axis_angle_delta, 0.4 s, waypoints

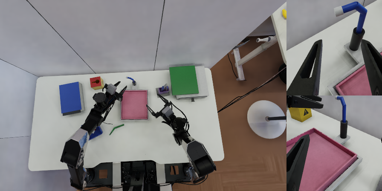R 420 -113 157, 76 65 0, 65 -76 -1, 84. L 527 62 127, 75 -58 -32, -60 -80 2, 46. Camera 286 -58 960, 20 0 -98, -5 -100 -1

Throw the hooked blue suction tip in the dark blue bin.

right position: 0.0 0.0 0.0; rotation: -0.21 0.69 0.69 0.1; gripper: 8.5
left position: -0.5 -2.0 -0.2; rotation: -0.10 -0.35 -0.93 5.0; gripper: 4.5
